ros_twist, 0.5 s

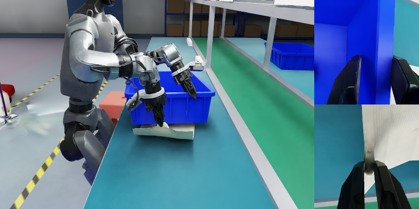R 243 -193 108, 23 0 -97, 12 99 3, 9. L 346 -48 143, 51 -28 -82, 14 -91 39, 28. Camera 281 -927 467, -7 92 -38, 100 7 0

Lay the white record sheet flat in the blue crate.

right_twist: {linear: {x: 0.010, y: -0.012, z: 0.057}, angular: {x: 0.07, y: 0.00, z: 0.03}}
right_gripper: {position: 0.000}
left_twist: {linear: {x: 0.000, y: 0.000, z: 0.000}, angular: {x: 0.00, y: 0.00, z: 0.00}}
left_gripper: {position: 0.000}
